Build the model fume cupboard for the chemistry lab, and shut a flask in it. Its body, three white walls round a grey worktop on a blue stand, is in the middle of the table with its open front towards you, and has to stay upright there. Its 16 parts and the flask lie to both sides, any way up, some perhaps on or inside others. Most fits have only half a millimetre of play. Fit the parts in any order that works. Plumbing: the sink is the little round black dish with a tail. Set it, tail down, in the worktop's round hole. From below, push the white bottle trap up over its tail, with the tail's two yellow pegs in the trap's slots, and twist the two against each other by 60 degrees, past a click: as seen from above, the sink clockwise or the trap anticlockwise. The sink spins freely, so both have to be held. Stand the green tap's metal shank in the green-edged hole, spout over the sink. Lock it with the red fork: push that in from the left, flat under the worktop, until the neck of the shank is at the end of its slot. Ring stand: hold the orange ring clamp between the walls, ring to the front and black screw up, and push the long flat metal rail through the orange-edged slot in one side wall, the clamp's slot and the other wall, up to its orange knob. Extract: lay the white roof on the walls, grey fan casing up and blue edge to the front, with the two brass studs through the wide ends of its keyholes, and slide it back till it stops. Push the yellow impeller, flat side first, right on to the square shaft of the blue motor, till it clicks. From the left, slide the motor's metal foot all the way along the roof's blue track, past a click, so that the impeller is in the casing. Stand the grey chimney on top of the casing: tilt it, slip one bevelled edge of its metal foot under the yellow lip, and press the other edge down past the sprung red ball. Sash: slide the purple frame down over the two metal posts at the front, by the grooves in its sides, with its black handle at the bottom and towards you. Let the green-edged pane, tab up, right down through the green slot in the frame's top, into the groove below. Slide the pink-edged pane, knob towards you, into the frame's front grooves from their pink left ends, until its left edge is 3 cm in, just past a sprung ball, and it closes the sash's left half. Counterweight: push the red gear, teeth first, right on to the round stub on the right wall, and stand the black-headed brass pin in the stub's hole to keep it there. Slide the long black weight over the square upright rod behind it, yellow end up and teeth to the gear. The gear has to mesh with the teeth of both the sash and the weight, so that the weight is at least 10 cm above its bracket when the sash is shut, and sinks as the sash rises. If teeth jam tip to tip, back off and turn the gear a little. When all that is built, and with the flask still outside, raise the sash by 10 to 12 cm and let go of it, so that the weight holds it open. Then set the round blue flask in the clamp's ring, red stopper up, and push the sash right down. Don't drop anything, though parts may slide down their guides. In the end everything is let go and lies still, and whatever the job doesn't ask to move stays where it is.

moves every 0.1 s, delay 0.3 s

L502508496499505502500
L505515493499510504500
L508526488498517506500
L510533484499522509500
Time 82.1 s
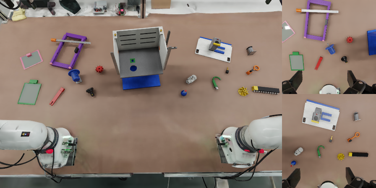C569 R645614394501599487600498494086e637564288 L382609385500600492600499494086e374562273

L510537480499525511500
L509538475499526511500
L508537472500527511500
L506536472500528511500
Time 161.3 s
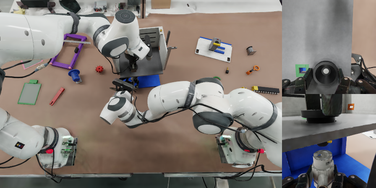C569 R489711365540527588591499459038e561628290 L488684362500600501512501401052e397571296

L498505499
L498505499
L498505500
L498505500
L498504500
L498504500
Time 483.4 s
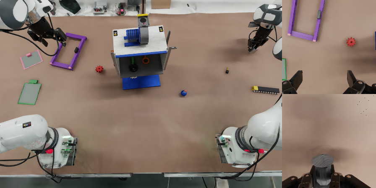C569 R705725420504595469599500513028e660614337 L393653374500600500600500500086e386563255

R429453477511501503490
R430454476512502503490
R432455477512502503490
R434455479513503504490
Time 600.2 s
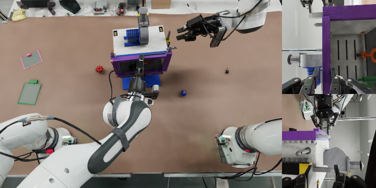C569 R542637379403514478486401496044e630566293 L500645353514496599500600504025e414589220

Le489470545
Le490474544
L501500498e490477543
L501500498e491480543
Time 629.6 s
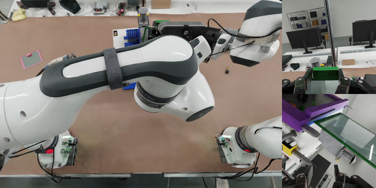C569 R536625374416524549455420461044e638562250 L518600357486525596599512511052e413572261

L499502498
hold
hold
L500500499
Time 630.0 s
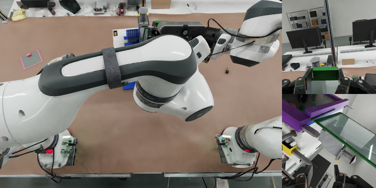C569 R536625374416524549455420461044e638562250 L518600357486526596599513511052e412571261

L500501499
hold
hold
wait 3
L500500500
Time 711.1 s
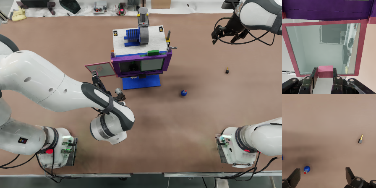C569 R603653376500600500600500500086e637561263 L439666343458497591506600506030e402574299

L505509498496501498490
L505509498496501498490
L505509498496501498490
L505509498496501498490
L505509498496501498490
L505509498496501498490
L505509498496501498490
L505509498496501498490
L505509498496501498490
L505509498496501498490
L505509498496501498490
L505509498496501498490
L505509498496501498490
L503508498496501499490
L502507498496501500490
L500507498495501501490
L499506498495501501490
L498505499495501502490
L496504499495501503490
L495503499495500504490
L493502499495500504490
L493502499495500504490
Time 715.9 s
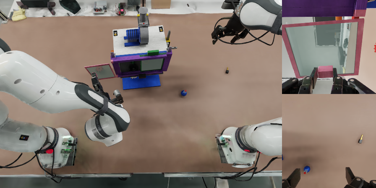C569 R603653376500600500600500500086e637561263 L437670342462503593502600497031e398572297

L497484501504499500490
L499487500504500500490
L500492499
L500498499
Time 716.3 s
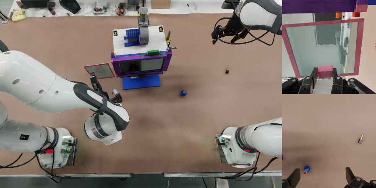C569 R603653376500600500600500500086e637561263 L436668343461502592501600498031e398572296

L501502498
L502503498
L502503498
L502503498
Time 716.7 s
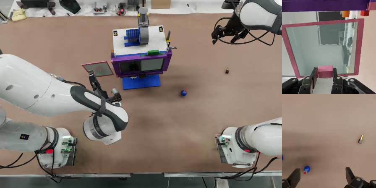C569 R603653376500600500600500500086e637561263 L435665344461499592501600502031e397570292

L501503499
L500503500
L500503501
L500503501
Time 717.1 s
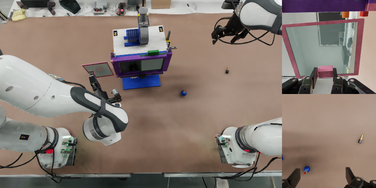C569 R603653376500600500600500500086e637561263 L436665343462499592501600502031e397570292

L500502501
L501502500
L501502500
L501502500
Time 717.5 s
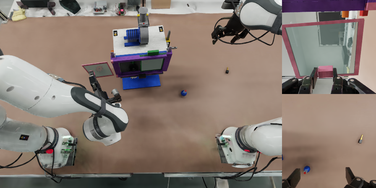C569 R603653376500600500600500500086e637561263 L435665343461498592500600502031e397570292

L503503500498500499490
L505504500
L506505500498501499490
L507506500
L508505500
L508504501498502500490
L509503502
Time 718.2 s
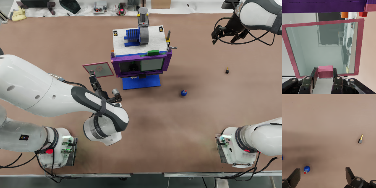C569 R603653376500600500600500500086e637561263 L436665343461499592501600501031e397570293

L508502502
L510501503
L510501503
L509501503
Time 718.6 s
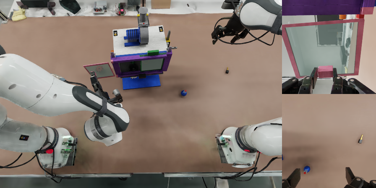C569 R603653376500600500600500500086e637561263 L437666343461501592501600500031e398571294

L508501503
L506500503
L506500503
L505499504
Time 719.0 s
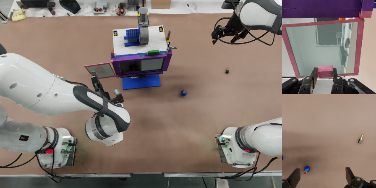C569 R603653376500600500600500500086e637561263 L438667342461502592502600499031e398571294

L505499504
L505499504
L505500503
L504501502
L504502501
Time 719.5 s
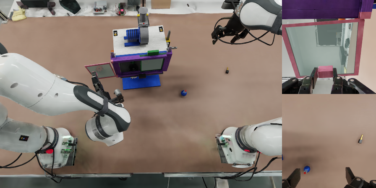C569 R603653376500600500600500500086e637561263 L438666343462501592501600499031e398571294

L504502500
L503502500
L503503500
L503503500
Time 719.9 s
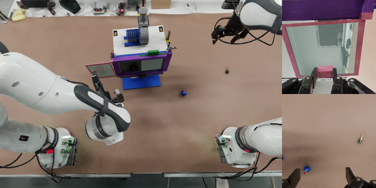C569 R603653376500600500600500500086e637561263 L439666343462500593500600500031e399571295

L503503500
L503503500
L503503500
L503503500
L504501500500500499490
L504500501
L504499501
L505498501
L506498500
L507498500
L508499500500500500490
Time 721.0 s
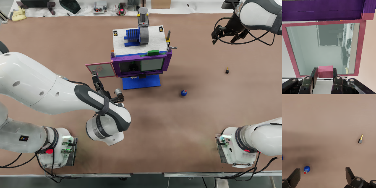C569 R603653376500600500600500500086e637561263 L439666344462500592500600500031e399572295

L509499500
L510499500500500500490
L510500500499501500490
L510500501
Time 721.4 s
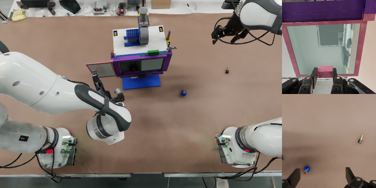C569 R603653376500600500600500500086e637561263 L439665344461499592499600501030e399572295

L509501501
L509502501
L509502501
L509502501
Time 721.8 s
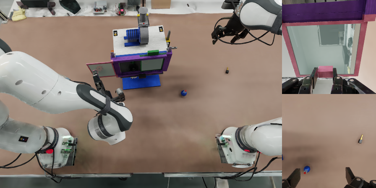C569 R603653376500600500600500500086e637561263 L440665344461498592497600501030e400572296

L509502501
L509502501
L509502501
L509502501
L509502501
L509502501
L509502501
L509502501
L509502501
L509502501
L508501500500501497490
L507500500500500496490
L507499500501500495490
L506499500501500494490
L508499500501500494490
L509499500501500494490
L509499500501500494490
L505499499501499495490
L499499499502499497490
L496498499502499498490
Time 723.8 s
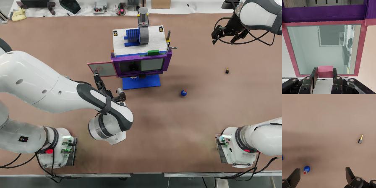C569 R603653376500600500600500500086e637561263 L442664344461499592500600501030e400572297

L494497499502498498490
L493497498502498498490
L493497498502498499490
L493497498
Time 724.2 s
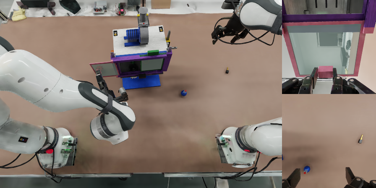C569 R603653376500600500600500500086e637561263 L444665344462500592502600500030e401573297

L493497498
L493496498
L493496498
L494496498
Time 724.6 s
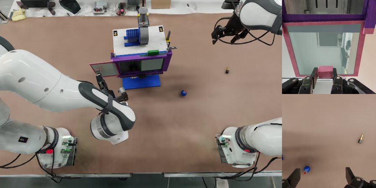C569 R603653376500600500600500500086e637561263 L444665344462501592503600501030e401573298

L496497499
L498497499
L499497500
L499497500
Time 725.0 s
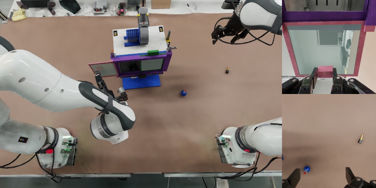C569 R603653376500600500600500500086e637561263 L442665344460500592503600501030e401573298

L499498500
L499498500
L499498500
L499498500
L499498500
L500498500
L500498500
L500498500
L502498500
L504498501
L506498501
L508498501
L510498501
L513498501
L515498502500500501490
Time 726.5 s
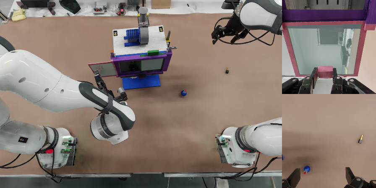C569 R603653376500600500600500500086e637561263 L442665344460500592502600502030e401573297

L517498502
L517498502
L517499502
L516499502
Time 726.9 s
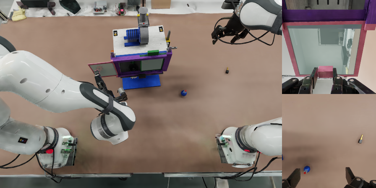C569 R603653376500600500600500500086e637561263 L442665344460499592502600502030e402573297

L516499502
L516499502
L516499502
L515499503
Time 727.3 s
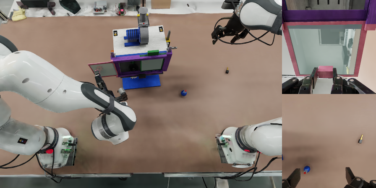C569 R603653376500600500600500500086e637561263 L442665344459498591502600503030e402574298

L513499503
L509499503
L507499503
L505500503
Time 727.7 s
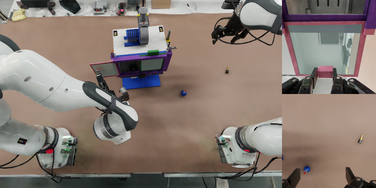C569 R603653376500600500600500500086e637561263 L445664344458499591502600502030e403575299

L504500502
hold
hold
hold
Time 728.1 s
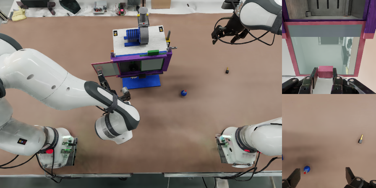C569 R603653376500600500600500500086e637561263 L446664344459499591501600502030e404576300

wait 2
L500500499
L499500499500500500514
L499500499500500500514
L499500499500500500514
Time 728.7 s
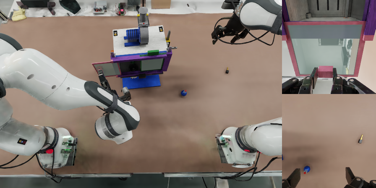C569 R603653376500600500600500500086e637561263 L447664344460499592501600502030e404576300

L497501498499499500508
L494504498
L493504498
L493504498
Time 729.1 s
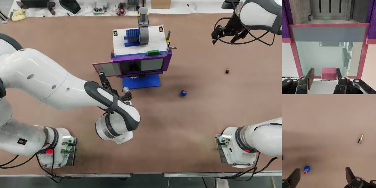C569 R603653376500600500600500500086e637561263 L448663344461498592502600503044e404576300

L493504498
L493504498
L494504499
L496503499
L497502500
L498501501
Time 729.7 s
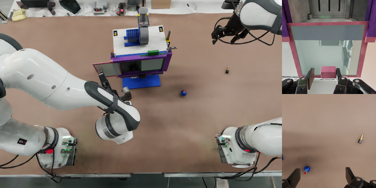C569 R603653376500600500600500500086e637561263 L447664344460499591502600502044e404576300

hold
hold
hold
hold
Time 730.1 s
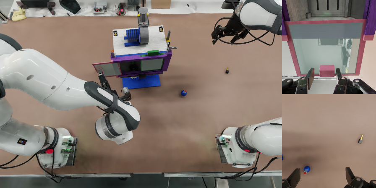C569 R603653376500600500600500500086e637561263 L447664344459499591502600501044e404575300

L493500497500503501500
L487501494499505501500
L481500493499506501488
L477498493500507501488
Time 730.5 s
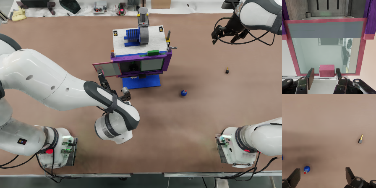C569 R603653376500600500600500500086e637561263 L446664344459499591501600501044e403575299

L481495499501505501460
L486496503501503500468
L492496504501501500470
L498496503501500499486
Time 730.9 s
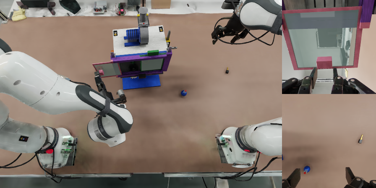C569 R603653376500600500600500500086e637561263 L441666342465501594500600498031e398571295

L506497501
L510497500
L514498500
L516498500
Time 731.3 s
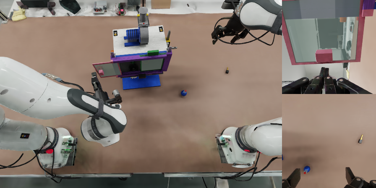C569 R603653376500600500600500500086e637561263 L438665343466500594499600500000e396569290

L519498501
L521498501
L526498501
L529499501
L535500502
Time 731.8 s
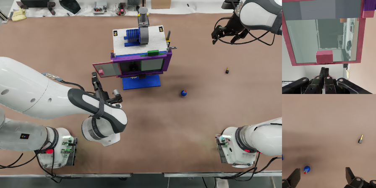C569 R603653376500600500600500500086e637561263 L438665344465500594499600500000e396569290

L540502503
L543506504
L546508504
L546511504
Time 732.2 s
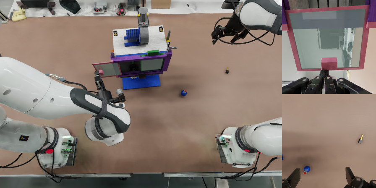C569 R603653376500600500600500500086e637561263 L443663344465499594500600501000e398569290

L545512504
L536512503
L533512503
L531512503
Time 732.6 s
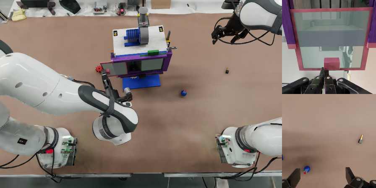C569 R603653376500600500600500500086e637561263 L453661345466499594500600501000e403573295

L530511503
L526510502
L524510502
L522510502
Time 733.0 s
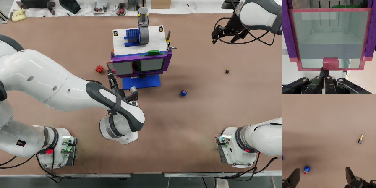C569 R603653376500600500600500500086e637561263 L459662346466500594501600500000e406576298

L522510502
L520511501
L521511501
L521511501
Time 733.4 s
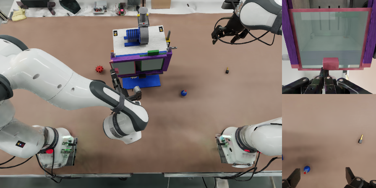C569 R603653376500600500600500500086e637561263 L463662346466501594501600499000e408577300

L521511502
L518511501
L515511501
L513511501
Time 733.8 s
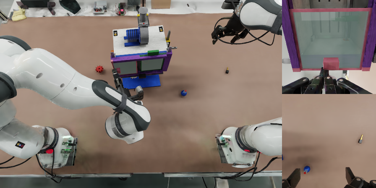C569 R603653376500600500600500500086e637561263 L465662346466501594501600499000e409578300

L512511501
L512511501
L510513500
L507515499
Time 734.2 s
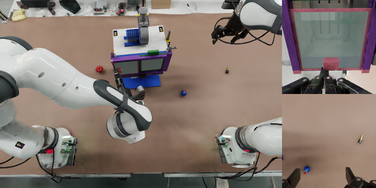C569 R603653376500600500600500500086e637561263 L466662346466501594501600500000e410579301

L503516498497500502500
L500514499497500501500
L500514499496501501500
L500514499496501500500
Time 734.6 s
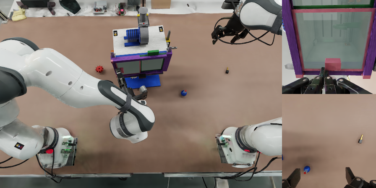C569 R603653376500600500600500500086e637561263 L469661347466498594501600503001e412582303

L500514499496501500500
L500514499496501500500
L500514499496501500500
L500514499496501500500
L500514499496501500500
L500514499496501499500
L500514499496501499500
L502514499496501499500
L504514499496501499500
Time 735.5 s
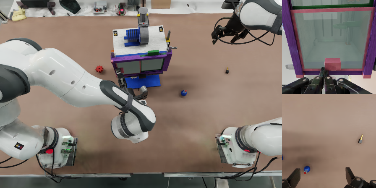C569 R603653376500600500600500500086e637561263 L469661347465497594499600503001e413583304

L506514500496501499500
L507514500496501499500
L509514500496501499500
L510514500497501499500
L509514500497502500500
L507514500497502500500
L506514500496502500500
L506514500496502499500
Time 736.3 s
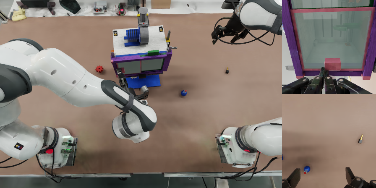C569 R603653376500600500600500500086e637561263 L470661347465497593500600503001e414584304

L506514500496502499500
L505514500496502499500
L505514500496502499500
L505514500496502499500
L505514500496502499500
L505514500496502499500
L505514500496502499500
L505514500496502499500
L505514500496502499500
L506514500496502499500
L506514500496502499500
L506514500496502499500
L506514500496502499500
L506514500496502499500
L506514500496502499500
L506514500496502499500
L506514500496502499500
L506514500496502499500
L506514500496502499500
L506514500496502499500
L506514500496502499500
L506514500496502499500
L506514500496502499500
L506514500496502499500
L507514500496502499500
L508514500496502499500
L508514500496502499500
L507514500496502499500
L506514500496501499500
L506514500496502499500
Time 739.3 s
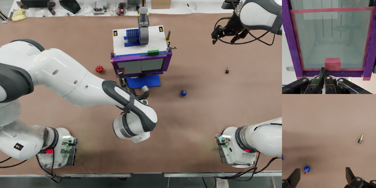C569 R603653376500600500600500500086e637561263 L471661347465496593499600503001e414584304

L506514500496502499500
L505514500496502499500
L505514500496502499500
L505514500496502499500
L505514500496502499500
L505514500496502499500
L505514500496502499500
L505514500496502499500
L505514500496502499500
L506514500496502499500
L508514500496502499500
L508514500496502499500
L508514500496502499500
L507514500496502499500
L506514500496502499500
L506514500496502499500
L506514500496502499500
